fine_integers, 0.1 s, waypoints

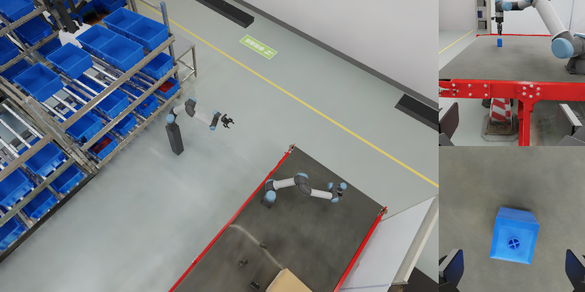R 562 -1420 119, 0 0 -100, 25 -97 0, 85. L 398 88 329, 3 -99 -16, -100 -3 0, 85. Camera -1248 -1064 3416, 37 31 -88, 65 -76 1
56196,-142014,11880,-31159,-4000,79,8472,39751,8798,32869,13520,-13055,11508,8459

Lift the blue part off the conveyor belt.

56196,-142014,10380,-31349,-2201,-69,8460,39772,8815,32765,13592,-13069,11535,8493
